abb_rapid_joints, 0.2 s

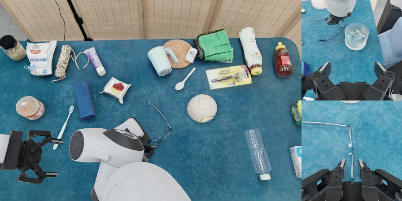R joints 57 21 -11 -132 -35 133 77, 376 19 43, 20 -50 -85, -76 -63 19, 24. L joints 9 -21 25 -163 -33 119 93, 289 287 164, 6 -67 -74, -99 -10 0, 85. Camera 242 -13 828, 36 5 -93, 10 -100 -2
T_ROB_R: MoveAbsJ [57.3,21.1,-11.0,-132.1,-34.8,132.6,77.5], vmax, fine, tool0;
T_ROB_R: g_MoveTo 23.9;
T_ROB_L: MoveAbsJ [9.0,-21.0,25.2,-163.1,-33.0,119.1,93.2], vmax, fine, tool0;
T_ROB_L: g_MoveTo 85.0;

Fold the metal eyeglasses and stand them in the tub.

T_ROB_R: g_MoveTo 21.4;
